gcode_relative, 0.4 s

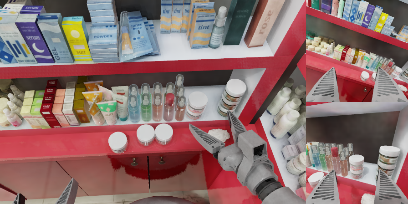R 577 -153 83, 90 29 -31, 31 -95 0, 119. L 364 254 196, 94 -2 -34, 10 -94 32, 119. Camera 226 38 709, 57 -3 -82, -5 -100 0

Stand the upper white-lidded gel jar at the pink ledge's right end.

T1 G91 G1 X17.0 Y1.6 Z-6.2 A0.1 B0.0 C5.4 S74.2
